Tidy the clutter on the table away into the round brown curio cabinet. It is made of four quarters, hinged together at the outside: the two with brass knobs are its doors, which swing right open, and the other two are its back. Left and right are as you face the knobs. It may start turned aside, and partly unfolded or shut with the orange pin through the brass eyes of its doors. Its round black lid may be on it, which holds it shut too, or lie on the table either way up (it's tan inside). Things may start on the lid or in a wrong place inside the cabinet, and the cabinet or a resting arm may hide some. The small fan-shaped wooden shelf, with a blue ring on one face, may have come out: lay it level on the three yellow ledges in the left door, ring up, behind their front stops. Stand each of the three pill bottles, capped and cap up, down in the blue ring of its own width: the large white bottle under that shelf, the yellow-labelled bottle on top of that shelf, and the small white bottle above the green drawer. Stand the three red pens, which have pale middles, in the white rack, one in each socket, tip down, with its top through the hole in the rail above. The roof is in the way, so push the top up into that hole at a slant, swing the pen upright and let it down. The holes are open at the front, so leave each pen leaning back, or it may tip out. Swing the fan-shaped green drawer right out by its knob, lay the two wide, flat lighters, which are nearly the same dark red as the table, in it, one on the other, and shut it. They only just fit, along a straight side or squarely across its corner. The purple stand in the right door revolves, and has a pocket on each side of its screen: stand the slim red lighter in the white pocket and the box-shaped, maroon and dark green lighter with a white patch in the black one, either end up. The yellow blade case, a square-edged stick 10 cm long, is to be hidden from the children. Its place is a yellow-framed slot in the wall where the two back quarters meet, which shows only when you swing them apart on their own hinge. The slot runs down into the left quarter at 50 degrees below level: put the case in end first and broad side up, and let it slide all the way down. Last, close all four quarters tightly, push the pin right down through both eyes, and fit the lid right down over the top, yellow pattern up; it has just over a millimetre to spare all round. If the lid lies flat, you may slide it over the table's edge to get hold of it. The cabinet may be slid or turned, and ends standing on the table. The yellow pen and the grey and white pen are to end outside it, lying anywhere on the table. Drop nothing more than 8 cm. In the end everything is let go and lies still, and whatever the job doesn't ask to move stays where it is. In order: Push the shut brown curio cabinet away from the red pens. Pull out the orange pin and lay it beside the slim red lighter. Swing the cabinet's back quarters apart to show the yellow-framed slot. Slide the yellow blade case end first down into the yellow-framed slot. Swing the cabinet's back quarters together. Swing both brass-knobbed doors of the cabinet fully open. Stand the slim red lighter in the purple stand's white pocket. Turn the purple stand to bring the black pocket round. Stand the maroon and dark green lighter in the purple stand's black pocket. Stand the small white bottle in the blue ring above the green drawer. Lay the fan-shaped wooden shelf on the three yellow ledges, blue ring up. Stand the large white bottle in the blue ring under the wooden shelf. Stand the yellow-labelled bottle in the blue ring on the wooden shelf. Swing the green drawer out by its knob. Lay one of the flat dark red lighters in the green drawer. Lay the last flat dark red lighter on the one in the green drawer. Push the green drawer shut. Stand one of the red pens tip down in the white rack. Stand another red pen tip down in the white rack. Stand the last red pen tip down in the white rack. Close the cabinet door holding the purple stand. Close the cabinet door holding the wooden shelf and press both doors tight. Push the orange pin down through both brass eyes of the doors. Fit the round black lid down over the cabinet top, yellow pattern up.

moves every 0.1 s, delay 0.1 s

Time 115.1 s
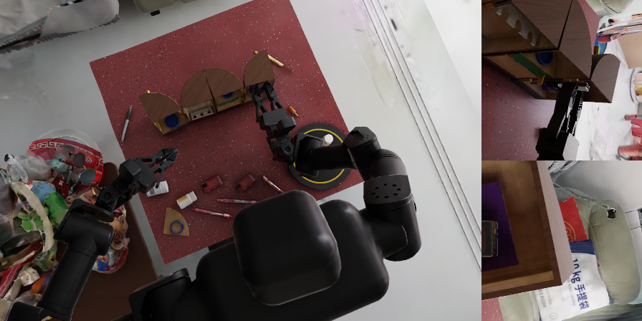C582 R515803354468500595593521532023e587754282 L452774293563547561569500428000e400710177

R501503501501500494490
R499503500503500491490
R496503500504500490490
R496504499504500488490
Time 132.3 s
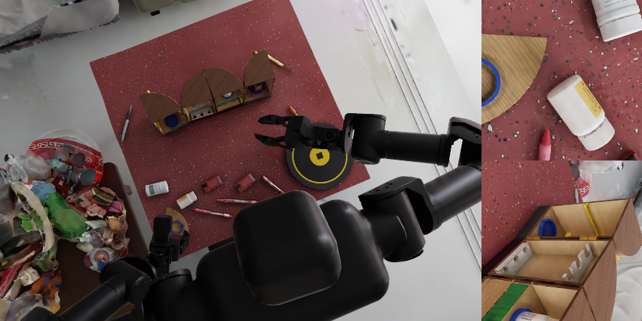C582 R512788312414547521524500597039e637719278 L445822232503594534600500491064e399700174

hold
hold
R501500502
R501500502
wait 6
L499513505
L499527510
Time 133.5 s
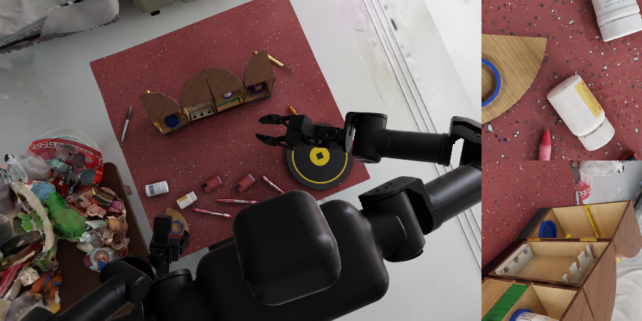C582 R512788313414547520523500597039e637718278 L445823232503594534600500491064e400702174

L498529513
L498525512
L498517509
L499512506
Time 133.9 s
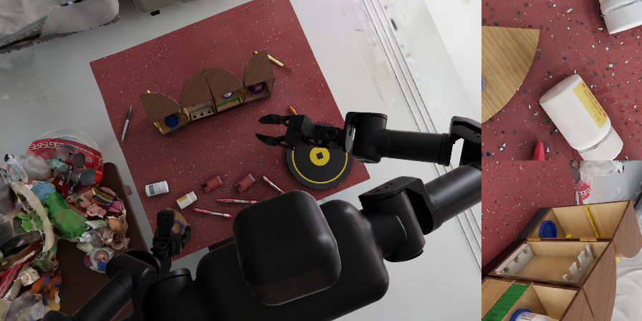C582 R512788313414547521523500597039e637718278 L444834236503594534600500491064e404714170

L499505504500501500463
L500501502499501500463
L500500501500500500469
L500500500500500500483
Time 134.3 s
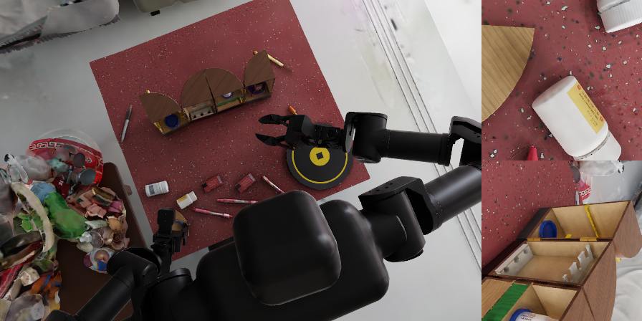C582 R512788313414547521523500597039e637718278 L444836237503594534600500490044e405717170

L500500500500500500483
L499499500500500500483
L499499500
L500500500
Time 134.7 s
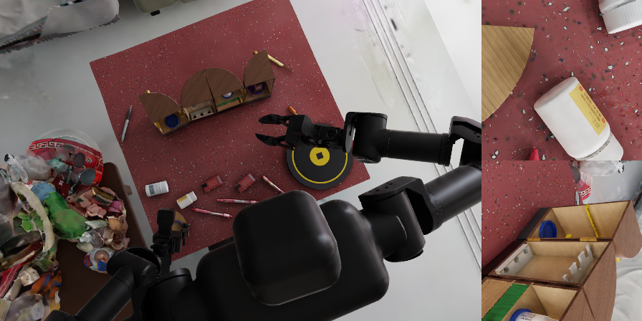C582 R512788313414547521523500597039e637718278 L444836237503594534600500491044e405716170

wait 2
L501477503
L501455505
L499448521501497500490
L501454531501495500490
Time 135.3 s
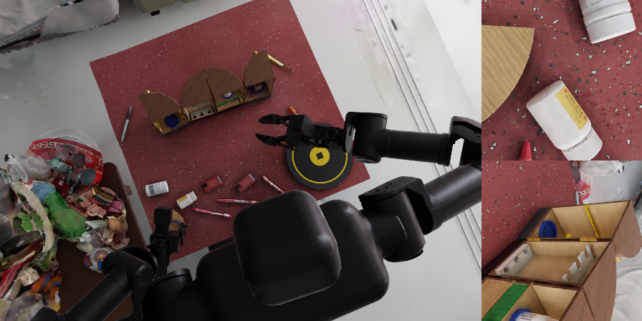C582 R512788313414547521523500597039e637718278 L444825238503594533600499493044e402709172

L499456541502494501490
L498456543502494501490
L499458547502493500490
L499459549502493500490
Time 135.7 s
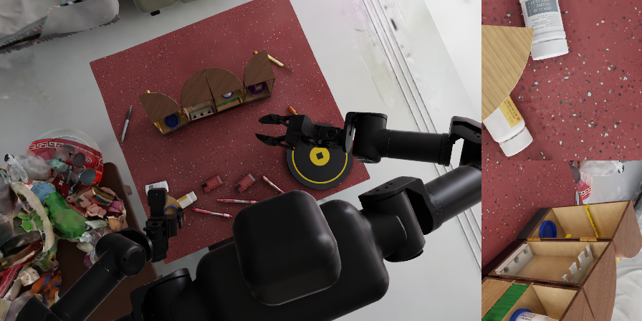C582 R512788313414547521523500597039e637718278 L444808251500595532600500502044e400707176

L498462551503492501490
L496464553503491501490
L498471547502493500490
L497476541502494500490
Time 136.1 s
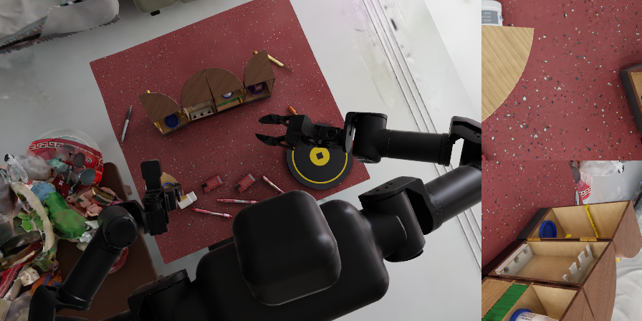C582 R512788313414547521523500597039e637718278 L443795269495595532599500514044e403722183

L498480536501494500490
L499488522501497500490
L500489522501497500490
L499486527500495501490
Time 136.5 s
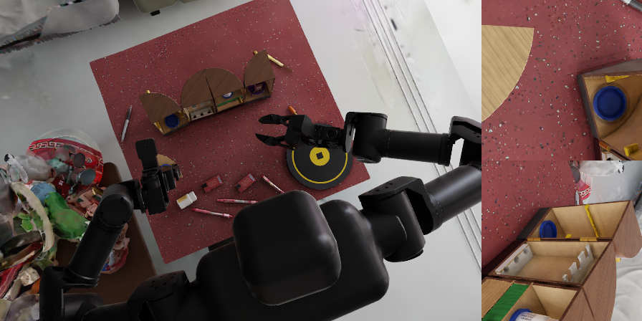C582 R512788313414547521523500597039e637718278 L442788281493594533598500521044e405730193

L499482535501493500490e499499535
L499488522501496500490e494489522
L498490522501497501490
L499491529500495500490
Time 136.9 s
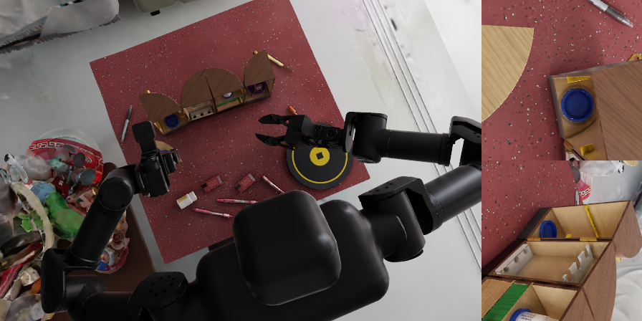C582 R512788313414547521523500597039e637718278 L442783292491594533596500528044e405730204

L499488537500493500490e503496536
L499492522500496500490e497488522
L498493523501496501490
L498495530500494501490
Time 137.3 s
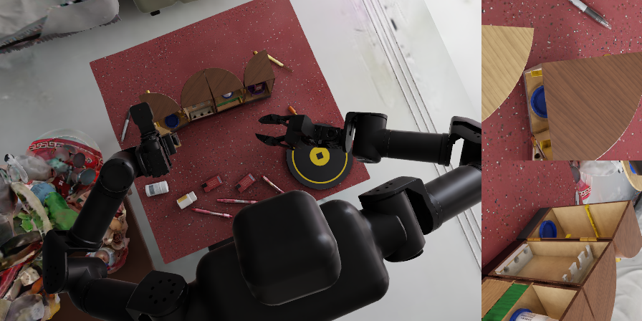C582 R512788313414547521523500597039e637718278 L442780302489594532594500535044e406729214

L499494534500494500490e506492532
L499496522500496500490e499486521
L497496518500496501490
L500498518500497500490
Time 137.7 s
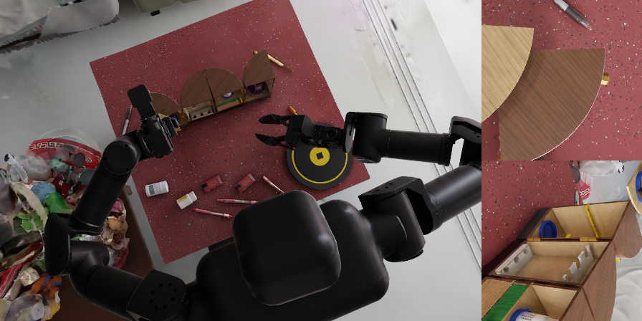C582 R512788313414547521523500597039e637718278 L441778313486594531591500541044e408727223

L500499518500497500490
L498499514500497501490e498485513
L499499511e495481511
L496498509500498501490
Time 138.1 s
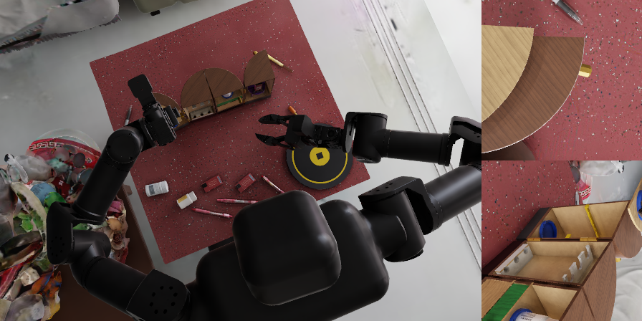C582 R512788313414547521523500597039e637718278 L442778319485594530589499545044e409725229

L498499508
L500499508
L500499508500499500490e497485508
L500499507e496482508
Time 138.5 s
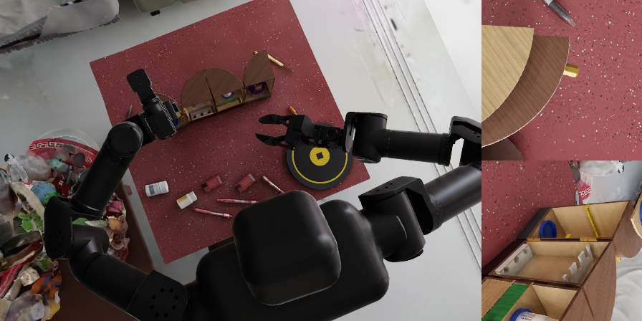C582 R512788313414547521523500597039e637718278 L441778322485594530588499547044e409722232

L496498504
L498499501
hold
hold
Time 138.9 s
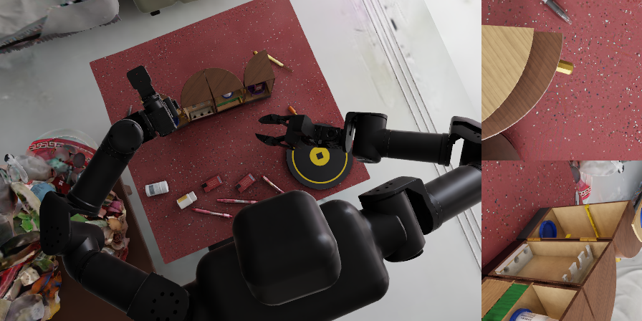C582 R512788313414547521523500597039e637718278 L441778324484594530588500547044e408718234

L500511500500498500490
L501522500
L502523498
L501516499
L500507500500499500517e498494502
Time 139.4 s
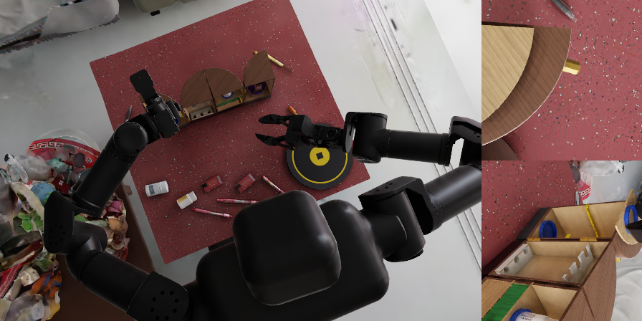C582 R512788313414547521523500597039e637718278 L441784324484594530587500549044e409720234

L500503499500499500517e498493502
L499499500500500501515
L500499500500500501507
hold
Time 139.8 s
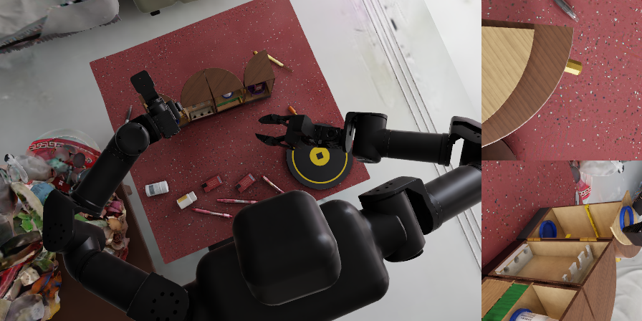C582 R512788313414547521523500597039e637718278 L441785324483594530587500550059e409719234

hold
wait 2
L504477493501500499500
L508454486
L506460492508496495466
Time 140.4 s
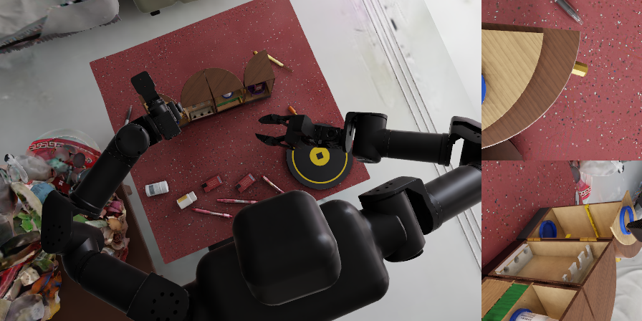C582 R512788313414547521523500597039e637718278 L442780321483594529587500550060e407718232

L504481498514493491466
L501499495515492489472e485499465
L502502496515493489488e488499466
L501504495514493490500
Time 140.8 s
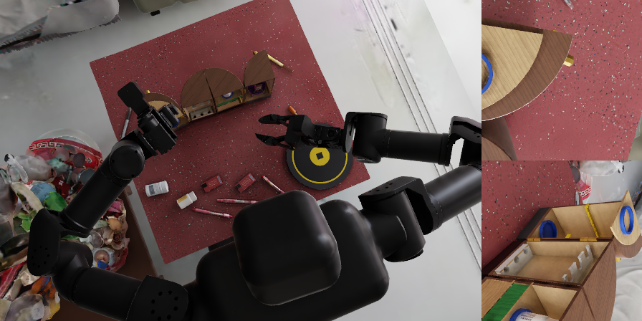C582 R512788313414547521523500597039e637718278 L444772321491588546580479556028e402716221

L502505494513492490500
L502505493514492490500
L503506492514493489500
L503508490514493489500
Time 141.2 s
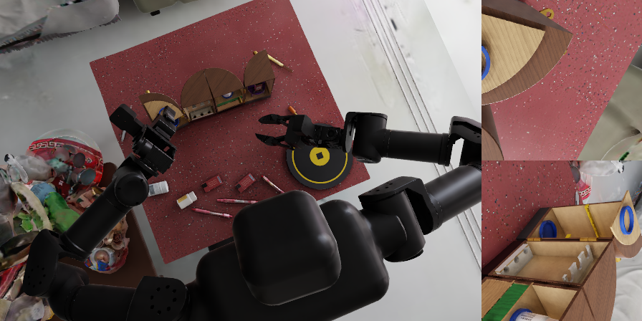C582 R512788313414547521523500597039e637718278 L444772320497577564569456557026e400719209

L502508490514492489500
L503510488513492489500
L503510487513492489500
L503508487513492489500
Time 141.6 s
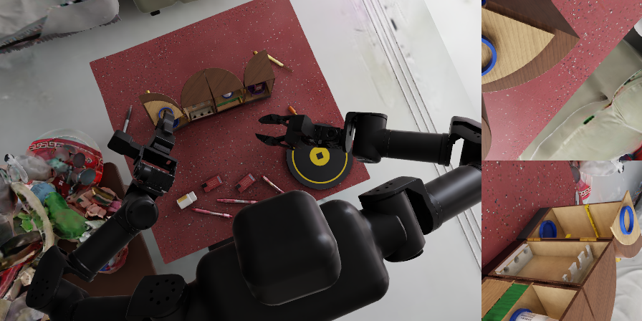C582 R512788313414547521523500597039e637718278 L445773318499561580554434551026e401722199

L503508488513492489500
L503506489513493489500
L504506489513493489500
L503508490513492490500e515524487
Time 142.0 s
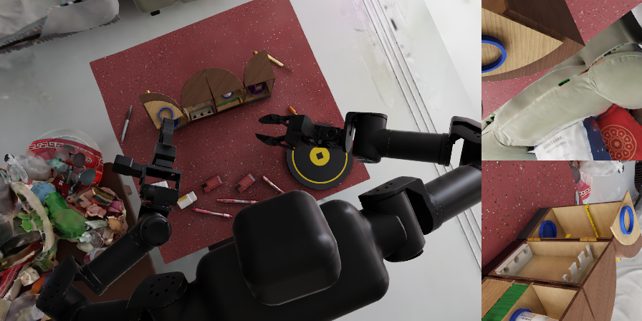C582 R512788313414547521523500597039e637718278 L445774315498542591538416540026e404728193

L503511491513492489500e518527488
L500514493513492489500
L499516494513491489500
L499518496512492490500
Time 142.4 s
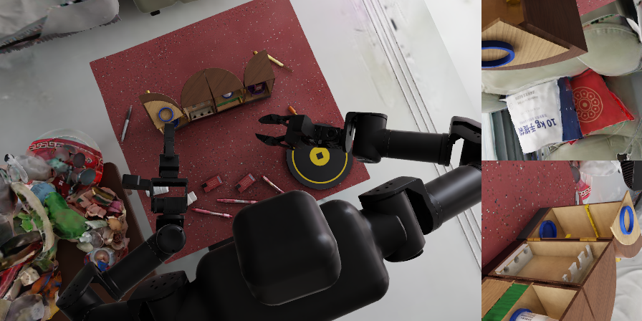C582 R512788313414547521523500597039e637718278 L446776312492523597520405524026e411737189

L499518497510494492500
L497514498509494494500
L498509498504496497500
L499508499503497498500
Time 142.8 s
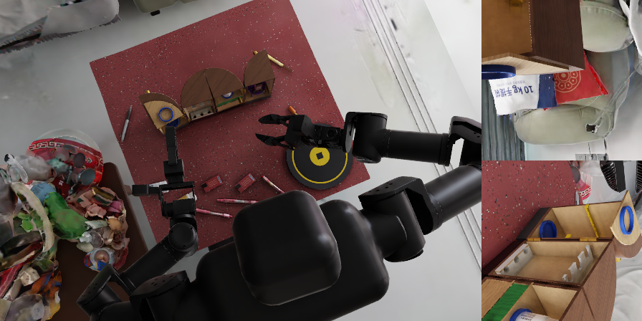C582 R512788313414547521523500597039e637718278 L447781311486509599508401511026e419746188

L498506500505497497500
L499510499505497496500
L498509499505497496500
L498509499506497496500
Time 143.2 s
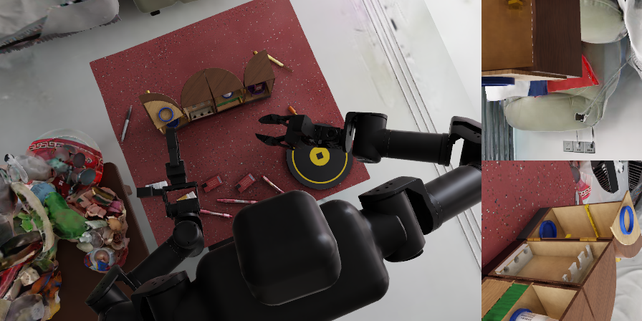C582 R512788313414547521523500597039e637718278 L447784311482503598503400504026e423749188

L499506499504498497500
L499504499
hold
hold
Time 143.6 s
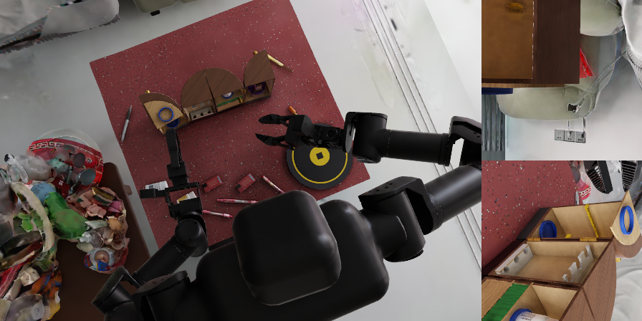C582 R512788313414547521523500597039e637718278 L446786311480499598500400499026e425751187

hold
L498500506
L497500512
L496498516
L496498517
L496498517
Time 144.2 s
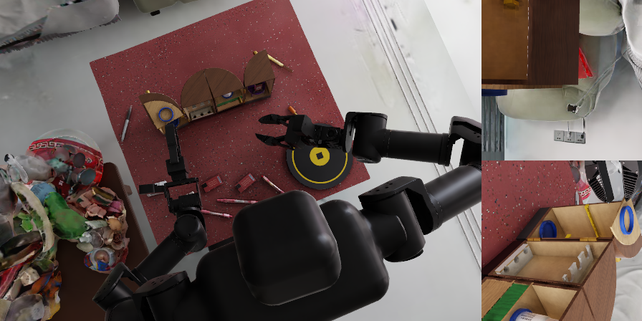C582 R512788313414547521523500597039e637718278 L445786315480500598500400500026e426752190

L496498516500499501500
L497499510500499501474
L499499504500499500474
L499500501500500500481
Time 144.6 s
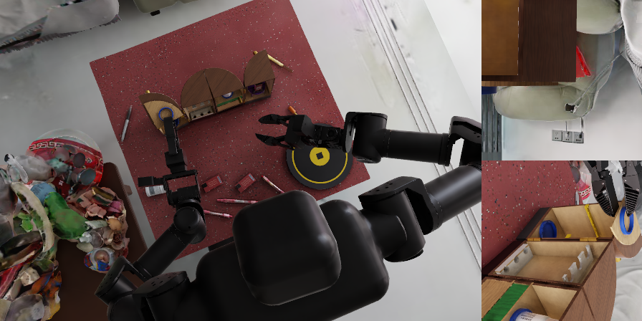C582 R512788313414547521523500597039e637718278 L444785320479499598500400499014e427753193

L500500500500500500492
L499500500500500500492
L499500500500500500492
L505496491
L510493482
L518497473
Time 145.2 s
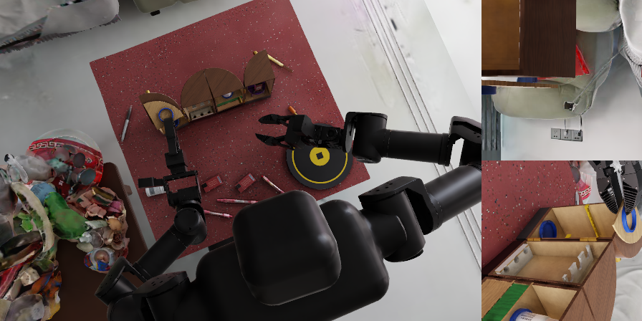C582 R512788313414547521523500597039e637718278 L445784318479499598501400499009e427753192

L520500469
L516502477
L515503478e509502482
L517503473e511503479
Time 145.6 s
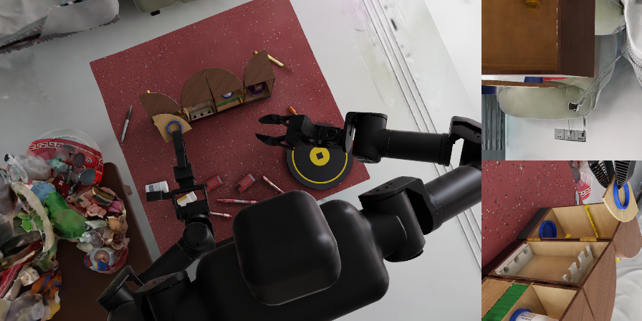C582 R512788313414547521523500597039e637718278 L452783309479499598501400499009e428753186

L514506478
L506518490
L501529498
L500527498499501500492
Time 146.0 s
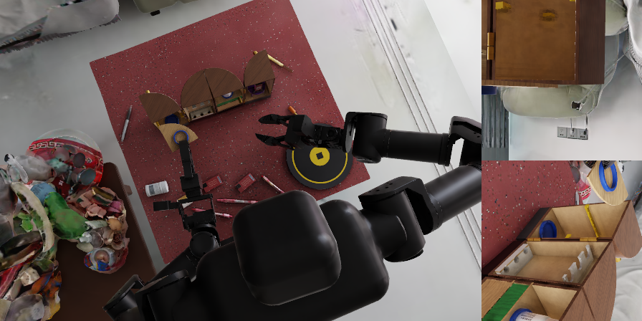C582 R512788313414547521523500597039e637718278 L456788302480499598500400499009e432754182

L499526499
L498529500
L498527500
L494516508
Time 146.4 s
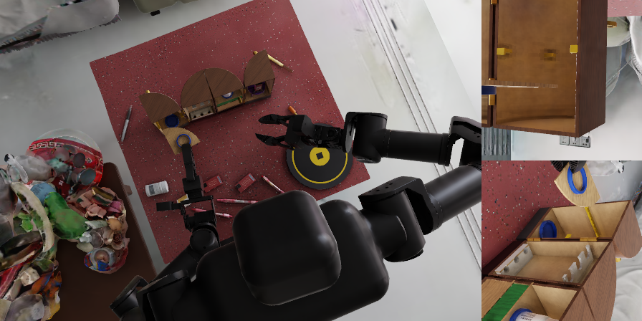C582 R512788313414547521523500597039e637718278 L456799302481499598500400499009e435756183

L492510514499501501492
L490505516e504503506
L494503509e505503501
L495502506
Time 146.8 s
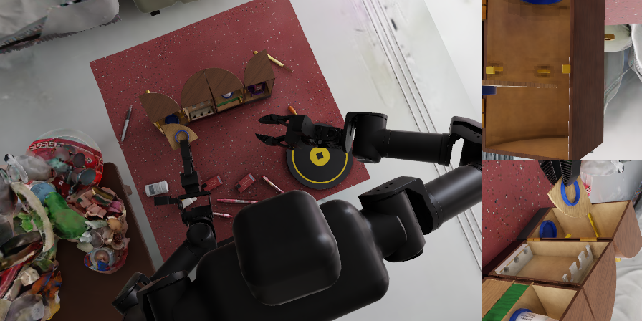C582 R512788313414547521523500597039e637718278 L454803306482500598500400500009e436758185

L496501507
L495499509
L495499508
L496500507
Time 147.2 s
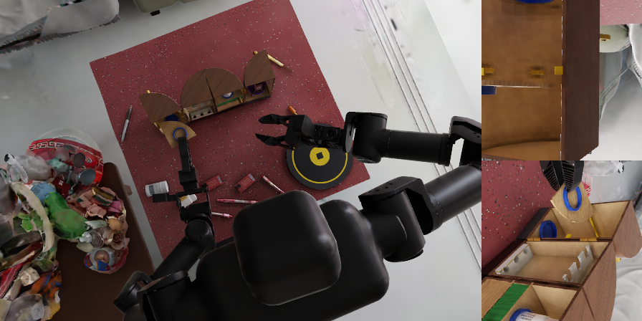C582 R512788313414547521523500597039e637718278 L452804309481500598500400500009e436758186

L495500508
L496499508
L497499505
L499499502
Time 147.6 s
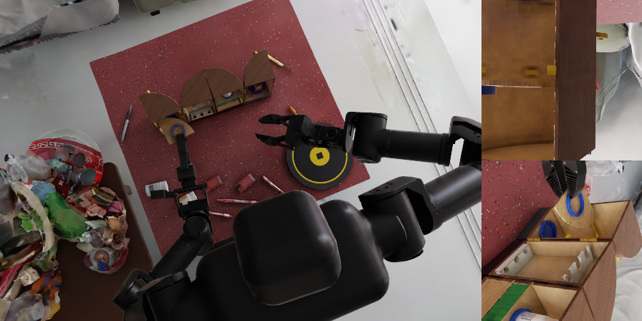C582 R512788313414547521523500597039e637718278 L451804311481500598500400500009e436758188

hold
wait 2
L493500510
L487501518
L482500523500499500492
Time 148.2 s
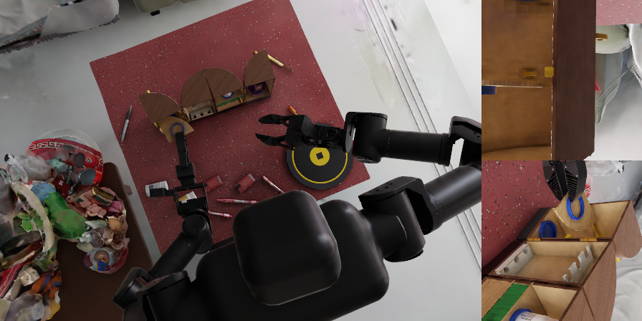C582 R512788313414547521523500597039e637718278 L449804313482501598500400501009e436758189

L485501521
L490500514
L492500511
L492501510499500500492
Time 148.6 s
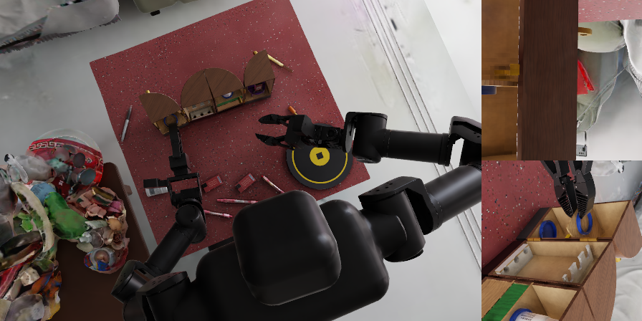C582 R512788313414547521523500597039e637718278 L444804320481501598500400501009e435758194

L492500510
L495500506
L497501505
L496501505
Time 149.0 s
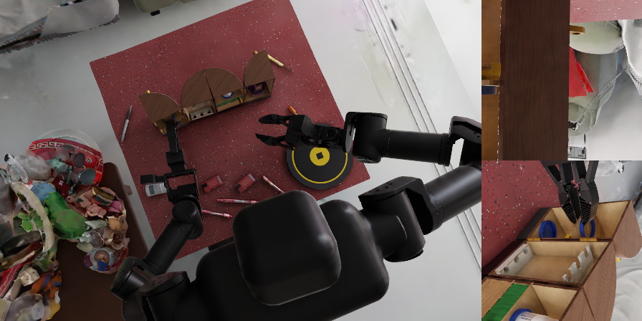C582 R512788313414547521523500597039e637718278 L442804323481501598500400501009e434758196

L495500506
L495500507
L497500505
L498500502
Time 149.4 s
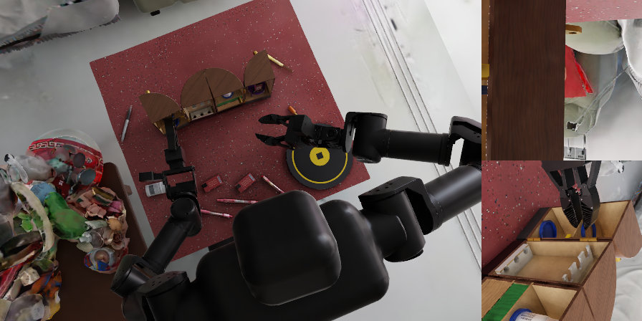C582 R512788313414547521523500597039e637718278 L441805325481501598500400501009e434758197

L499502500
L499503500
L499503500
L499502500
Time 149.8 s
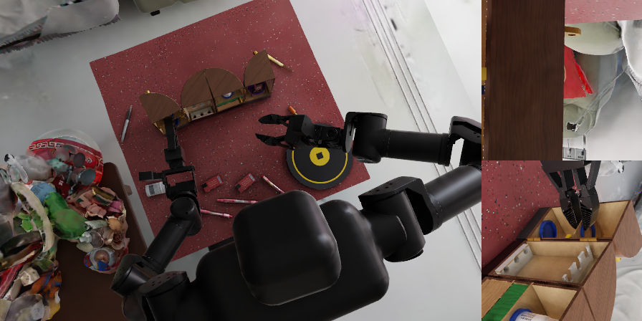C582 R512788313414547521523500597039e637718278 L440805326481502598500400502009e435758198

hold
hold
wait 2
L499501500500500500514
L499501500500500500512
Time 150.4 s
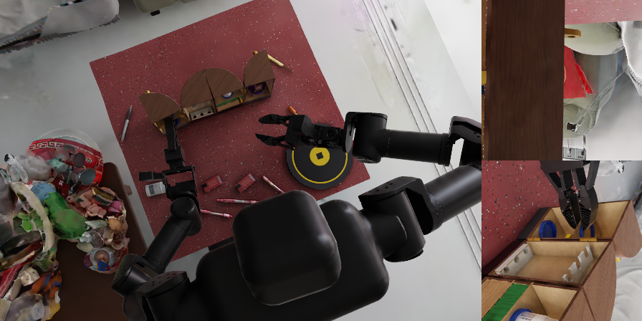C582 R512788313414547521523500597039e637718278 L440806326481501598500400501009e435759198

L500500500500500500510
hold
hold
hold
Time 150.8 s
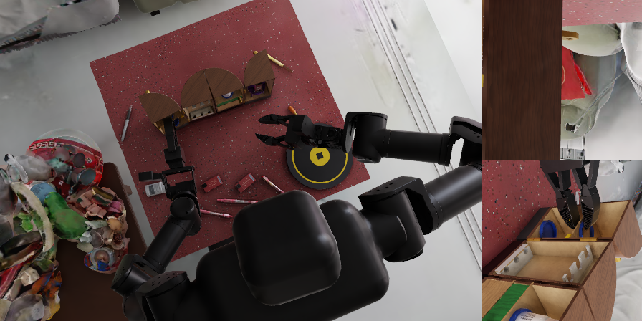C582 R512788313414547521523500597039e637718278 L440806326481502598500400502019e435758198

hold
L503499489
L504500478
L503503475498505505535
L502503478497510509535
L499504484497513512527
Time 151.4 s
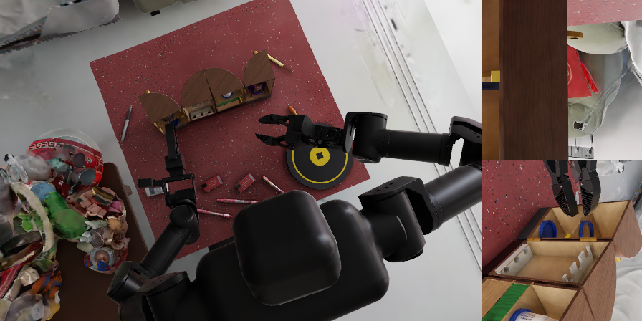C582 R512788313414547521523500597039e637718278 L441805319485501599504400502034e431756193

L500505487496514513511
L498505489496514514500
L497504490496514514500
L497505490496514513500
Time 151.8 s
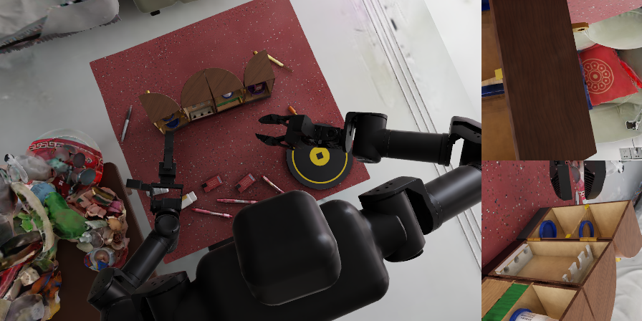C582 R512788313414547521523500597039e637718278 L441807314505505600524403504053e422749190

L496504490497514513500
L497504489496514514500
L497504489496514514500
L496503489497513513500e487485497
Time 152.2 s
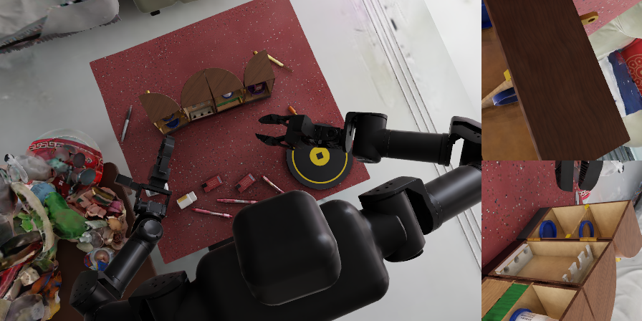C582 R512788313414547521523500597039e637718278 L441808310523513596542409502053e414742190

L496504490497513514500e489486497
L494505490496513514500
L494503490496513514500
L494503490497513514500
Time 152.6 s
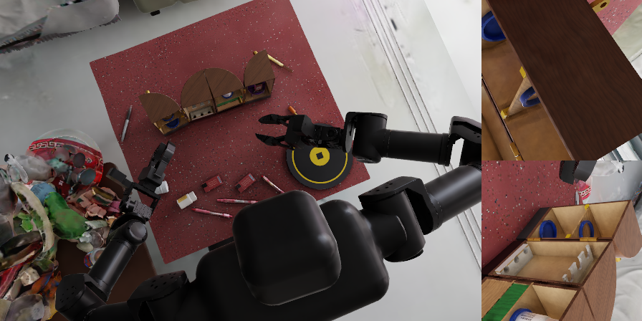C582 R512788313414547521523500597039e637718278 L440809305538524589559419496053e409735189

L496503490497514513500
L496504490497514513500
L495503490497514514500
L496503489496513513500
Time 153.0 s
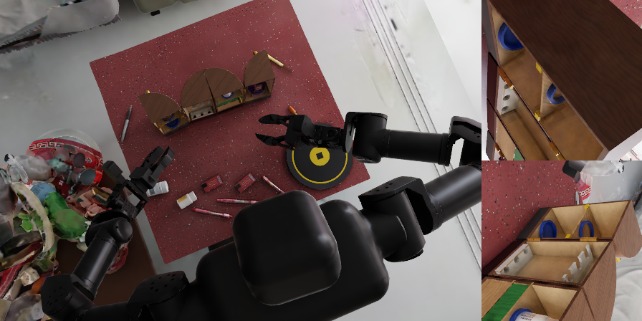C582 R512788313414547521523500597039e637718278 L439811301550536579572432486053e405729190

L496502490497513513500
L496502490497514513500
L496502490497514513500
L496501491497513514500
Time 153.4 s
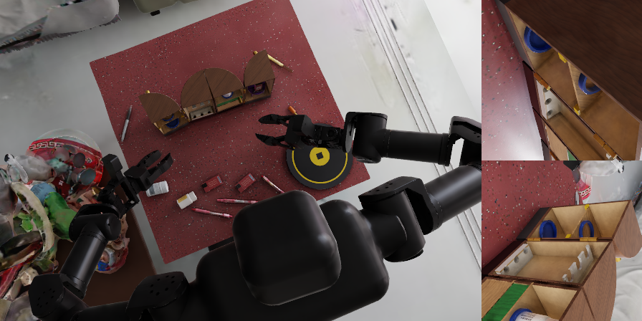C582 R512788313414547521523500597039e637718278 L438812296556550566580445474053e402724192

L497502490497514513500
L497501491497514513500
L496502491497513513500
L497501490497513513500
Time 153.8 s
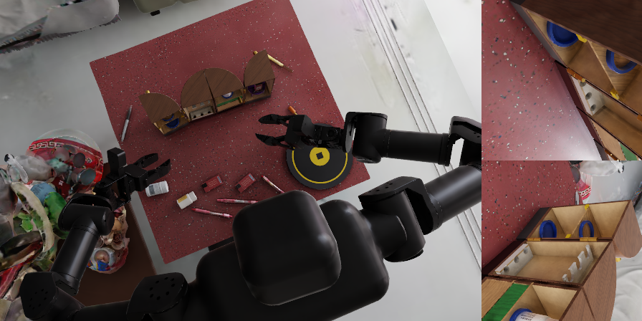C582 R512788313414547521523500597039e637718278 L436814292557564552582460460053e400720193

L497502489497514513500
L497501490497514513500
L497501491497514513500
L498501490497514513500
